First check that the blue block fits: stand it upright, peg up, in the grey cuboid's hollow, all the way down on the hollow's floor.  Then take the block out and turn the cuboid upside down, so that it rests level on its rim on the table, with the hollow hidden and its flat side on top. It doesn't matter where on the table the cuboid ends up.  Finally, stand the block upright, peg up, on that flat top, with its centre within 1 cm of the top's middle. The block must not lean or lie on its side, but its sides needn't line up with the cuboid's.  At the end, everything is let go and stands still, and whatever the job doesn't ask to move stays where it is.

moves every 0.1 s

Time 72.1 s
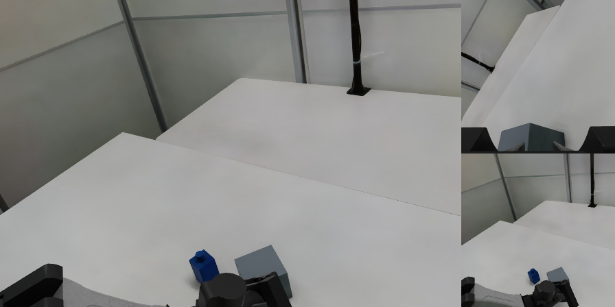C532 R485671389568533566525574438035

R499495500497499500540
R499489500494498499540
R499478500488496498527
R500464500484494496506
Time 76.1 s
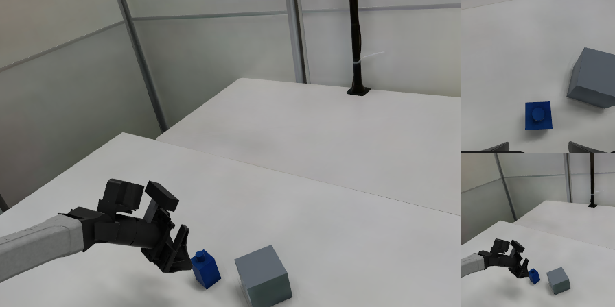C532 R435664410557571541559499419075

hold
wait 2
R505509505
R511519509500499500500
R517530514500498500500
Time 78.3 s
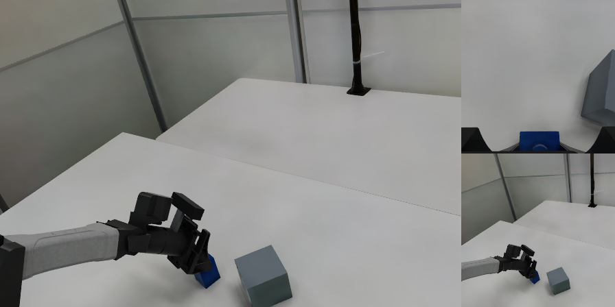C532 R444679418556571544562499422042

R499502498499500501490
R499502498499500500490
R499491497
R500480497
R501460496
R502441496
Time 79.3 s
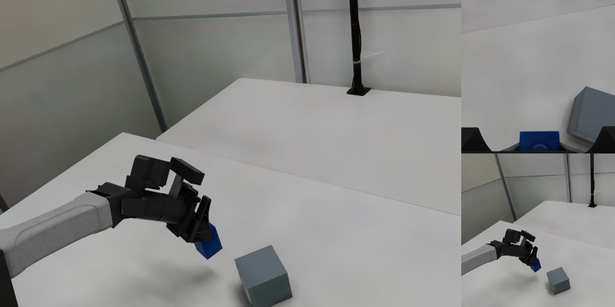C532 R452655419557569545561501421042

R525466465496499502490
R514481472495498503490
R515489477496497502490
R519499480496497502490
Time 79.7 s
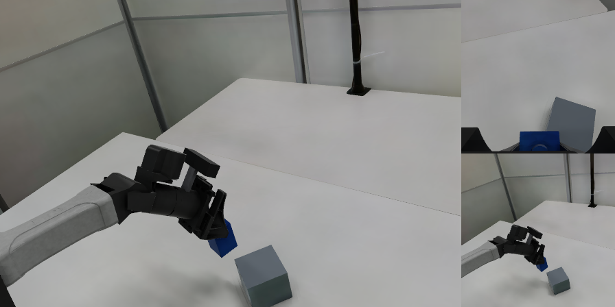C532 R461648410558569544560500420042

R525503480496497503490
R522502483497497502490
R521502484498498501490
R515501488498497501490
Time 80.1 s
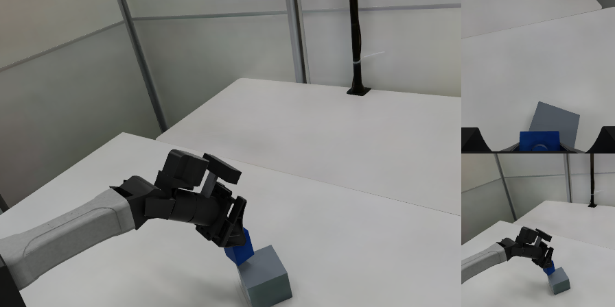C532 R470650404557570542560500420042

R515499492498497501490
R513499493498497501490
R509499493498498501490
R505502494
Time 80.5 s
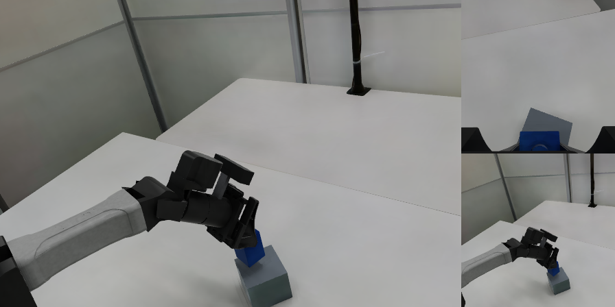C532 R475651403557570543561500420042

R502504497
R502505500
R503505500
R505504500
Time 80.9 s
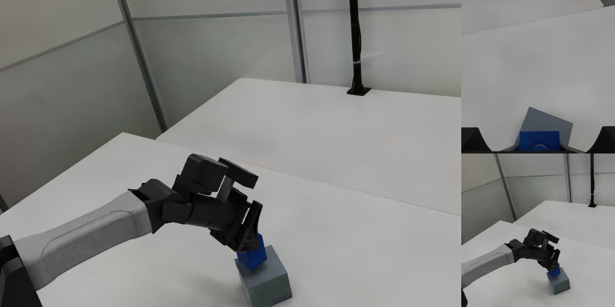C532 R476654403555572543561500421042

R506502500
R506499500
R505495501
R504493502
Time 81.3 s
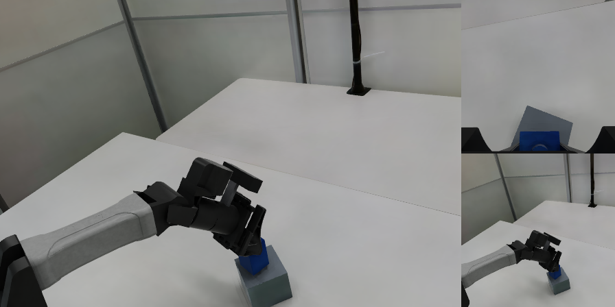C532 R476656402554573542561500421042

R504492502
R503492502
R503492502
R503493501
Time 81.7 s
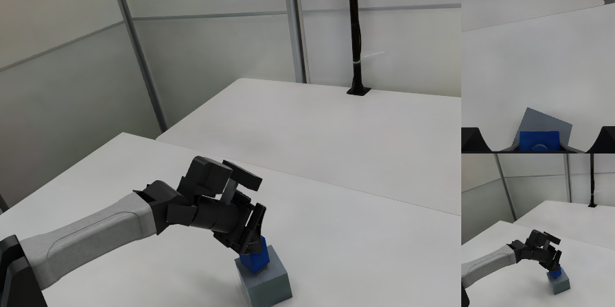C532 R477655403555572542562500421042

R502496501
R501498500
hold
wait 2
R502503500501500498490
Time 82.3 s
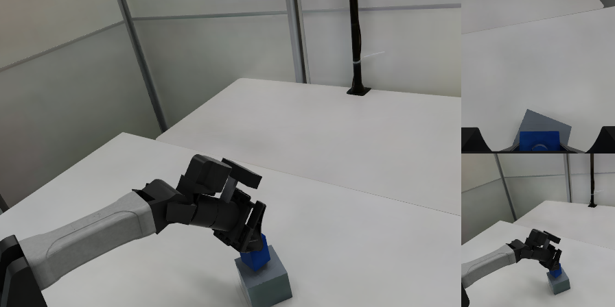C532 R477654403555571543562499421042

R503506500502500497490
R503508500502500497490
R500510499
R499507499500500500490
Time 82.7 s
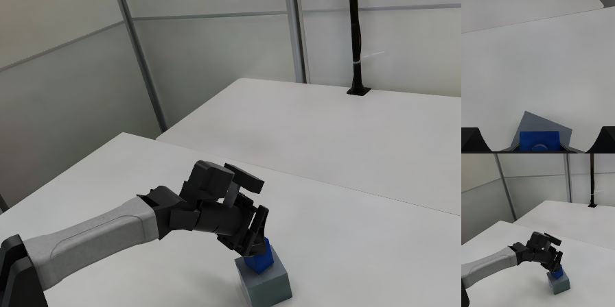C532 R479657403556570543562499421042

R499504500
R498505499
R498506499
R497506499
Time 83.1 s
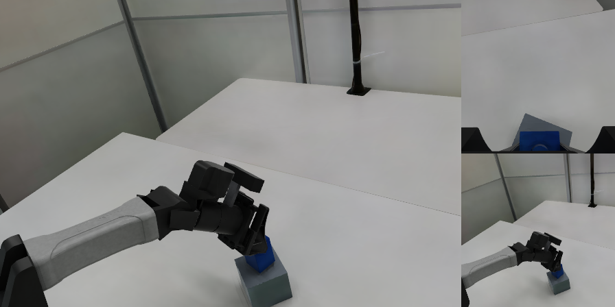C532 R479656404557569544562499421042

R497507498
R496507498
R496507498
R496506498
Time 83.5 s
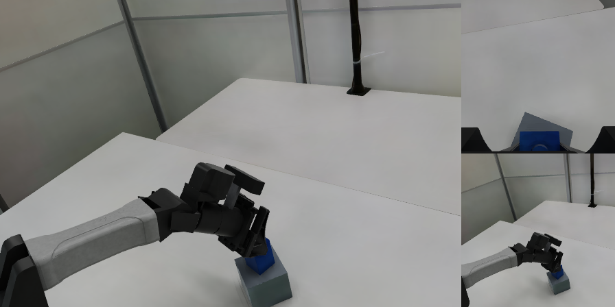C532 R479658403556570544562499421042

R498502499
hold
R498499499
R498499499
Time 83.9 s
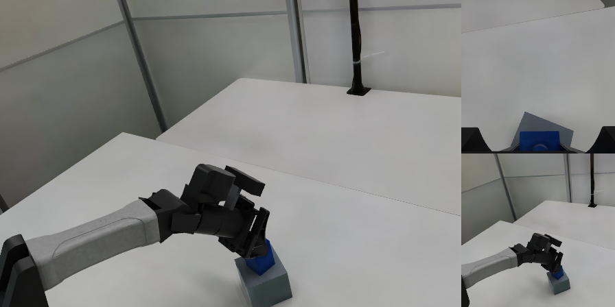C532 R479658403557570544562499421042

R498499499
R498499498
R498499498499500501525
R498499498499500501525
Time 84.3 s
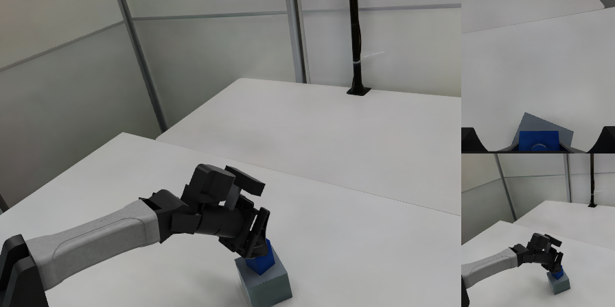C532 R479658404557570544562499421056

R498499498499500501520
R498499498
R498499498
R498499499
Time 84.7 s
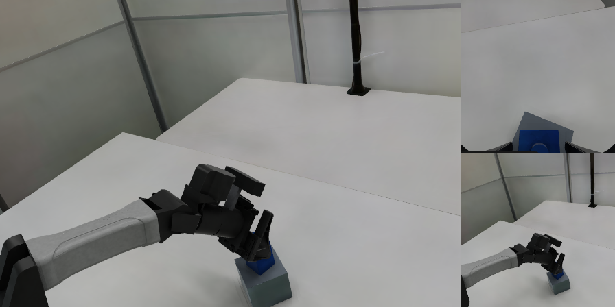C532 R479659403556570544562499422066

R498499499
R499498500
R500489500501500498508
R499481500503500496508
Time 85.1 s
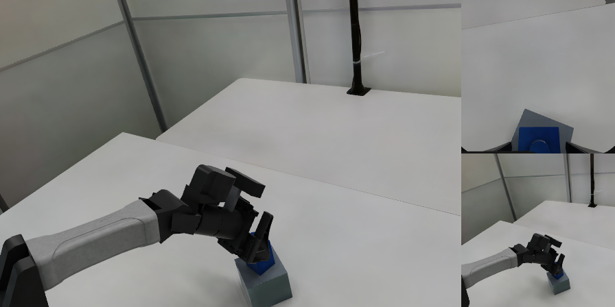C532 R478659403556571543562499422071

R497468498504500495506
R495456496505500493500
R485450489504500495500
R477450482502500498500
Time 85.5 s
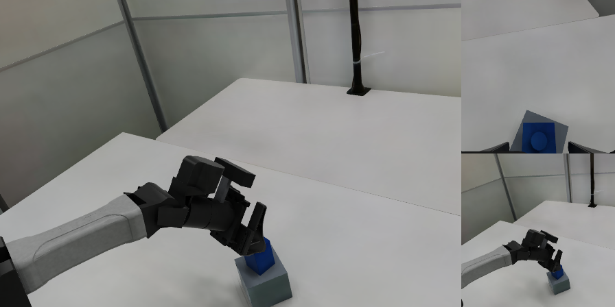C532 R476649401558567545562499422074

R477464482
R481479486498500502500
R487491490498500503500
R490499492497500504500
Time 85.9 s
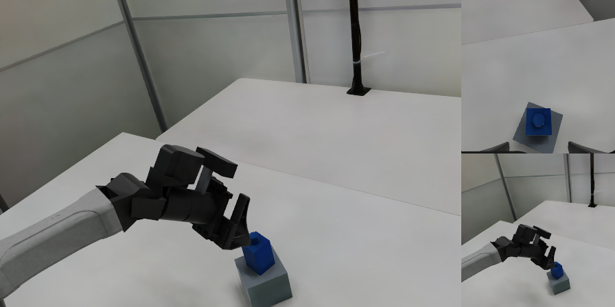C532 R471641397558568545562499422074

R492496493498500503500
R493491495
R494487495
R496486497
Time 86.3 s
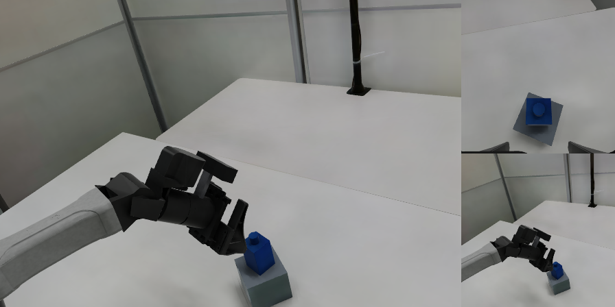C532 R468643395555572543562499422074

R498485498
R499487499
R500490499
R500491500
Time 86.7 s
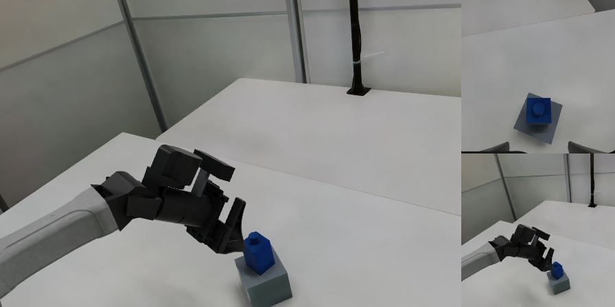C532 R468641395556571543562499422074

R500491500
R500491500
R500492500
R501494500
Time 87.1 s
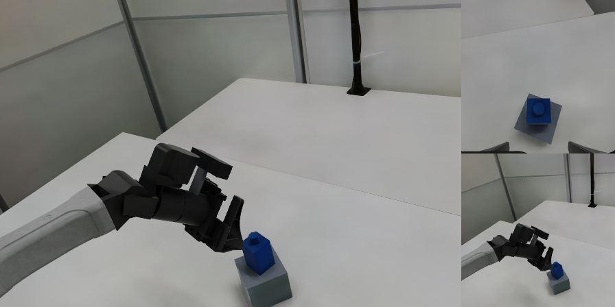C532 R468640395556570544562499422074

R501497500
hold
hold
hold
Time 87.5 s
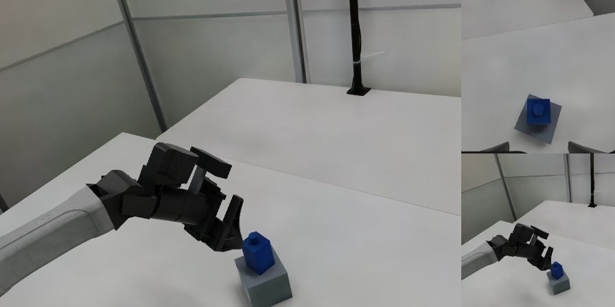C532 R468639395556570544562499422074

hold
hold
hold
hold
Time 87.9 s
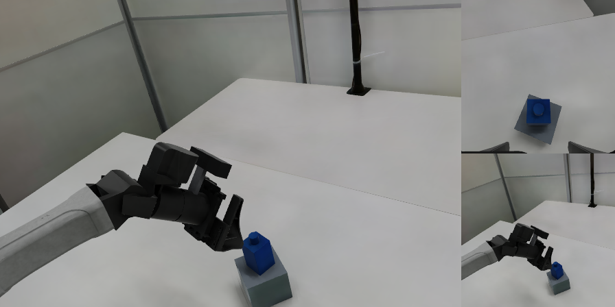C532 R468639395557570544562499422074

hold
hold
hold
hold
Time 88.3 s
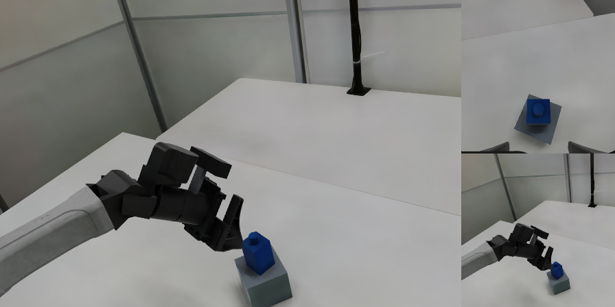C532 R468639395557570544562499422074

done
